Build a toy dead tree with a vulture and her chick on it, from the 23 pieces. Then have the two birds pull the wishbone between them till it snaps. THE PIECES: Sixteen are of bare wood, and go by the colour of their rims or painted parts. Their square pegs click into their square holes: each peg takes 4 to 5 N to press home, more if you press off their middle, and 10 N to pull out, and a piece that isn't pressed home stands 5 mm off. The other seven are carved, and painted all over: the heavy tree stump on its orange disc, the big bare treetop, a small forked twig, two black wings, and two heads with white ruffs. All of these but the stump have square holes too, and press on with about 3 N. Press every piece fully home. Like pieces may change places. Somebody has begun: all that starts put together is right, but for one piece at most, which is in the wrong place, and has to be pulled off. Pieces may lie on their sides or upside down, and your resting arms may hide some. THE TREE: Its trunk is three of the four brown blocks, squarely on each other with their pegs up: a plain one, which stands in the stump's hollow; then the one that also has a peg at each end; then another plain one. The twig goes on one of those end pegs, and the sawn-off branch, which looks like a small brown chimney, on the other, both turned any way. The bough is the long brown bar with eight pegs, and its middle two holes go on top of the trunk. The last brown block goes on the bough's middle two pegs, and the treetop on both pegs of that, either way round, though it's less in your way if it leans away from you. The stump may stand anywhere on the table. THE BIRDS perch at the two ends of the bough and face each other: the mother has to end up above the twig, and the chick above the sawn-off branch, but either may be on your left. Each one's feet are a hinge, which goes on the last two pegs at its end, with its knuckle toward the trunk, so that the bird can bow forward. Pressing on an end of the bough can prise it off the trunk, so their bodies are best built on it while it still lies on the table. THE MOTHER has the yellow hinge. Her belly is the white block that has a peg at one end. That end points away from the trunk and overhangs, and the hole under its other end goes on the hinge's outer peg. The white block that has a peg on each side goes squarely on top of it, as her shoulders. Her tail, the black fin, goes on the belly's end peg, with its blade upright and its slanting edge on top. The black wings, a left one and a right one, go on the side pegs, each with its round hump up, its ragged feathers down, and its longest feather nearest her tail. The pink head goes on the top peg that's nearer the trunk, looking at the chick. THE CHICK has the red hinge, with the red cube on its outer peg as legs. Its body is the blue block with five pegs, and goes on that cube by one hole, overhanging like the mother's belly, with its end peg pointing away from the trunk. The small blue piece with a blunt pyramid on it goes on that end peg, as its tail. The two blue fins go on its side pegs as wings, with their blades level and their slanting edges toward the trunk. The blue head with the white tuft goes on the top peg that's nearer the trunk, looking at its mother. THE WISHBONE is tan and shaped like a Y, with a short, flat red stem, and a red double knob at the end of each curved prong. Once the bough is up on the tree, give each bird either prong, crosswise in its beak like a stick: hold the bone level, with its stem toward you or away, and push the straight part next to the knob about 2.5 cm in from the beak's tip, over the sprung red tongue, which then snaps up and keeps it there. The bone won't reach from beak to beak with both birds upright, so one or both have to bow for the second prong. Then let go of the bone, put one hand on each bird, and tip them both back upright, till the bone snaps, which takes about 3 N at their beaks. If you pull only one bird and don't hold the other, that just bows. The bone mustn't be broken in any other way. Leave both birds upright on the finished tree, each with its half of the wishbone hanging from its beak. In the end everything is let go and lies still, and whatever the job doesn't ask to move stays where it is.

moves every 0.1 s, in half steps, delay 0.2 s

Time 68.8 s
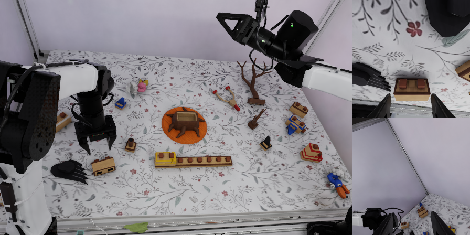C551 R536581407411486544532550581053 L464666347510597476593499537054

L506514498500502500515
L506526493500502500515
L507532491500502500510
L505538485
L507538485
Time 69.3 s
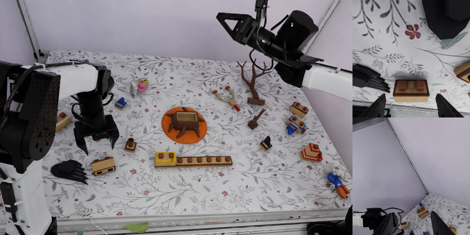C551 R536581407411486544532550581053 L464667348511597478593499537068

L508536486
L508536486
L508532486
L507534485494502500500
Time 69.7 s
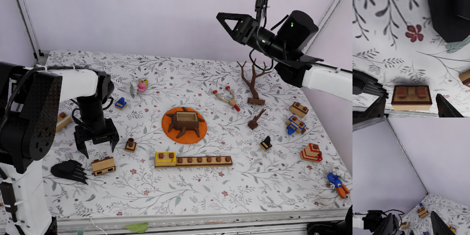C551 R536581407411486544532550581053 L464670347511597478593498538068

L506536483494502500500
L506536481492504501500
L506534481492504503500
L505528483492504503500
